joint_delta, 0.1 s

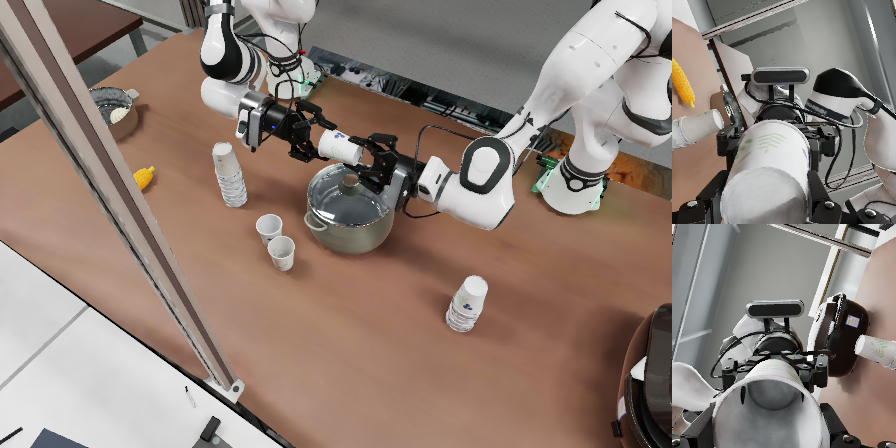R joints 10 14 20 -118 106 114 -66, 493 -7 375, -1 100 -1, 34 0 -94, 73. L joints -15 11 -11 -124 -107 109 68, 492 48 375, 2 -100 0, -34 -1 94, 56. Camera 1142 422 1090, -51 -33 -80, -53 85 -1

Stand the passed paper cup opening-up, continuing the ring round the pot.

R493493497490495490500460 L506495505493510488498534
